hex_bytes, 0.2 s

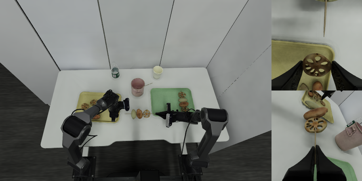R 158 968 392, -87 40 29, 0 -59 81, 1. L -117 957 395, -2 100 3, 1 3 -100, 54. Camera 1034, 1 86 50, 100 -2 0

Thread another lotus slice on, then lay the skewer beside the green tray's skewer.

800800800800800800FFF7FE7FA7FD8008008007AD
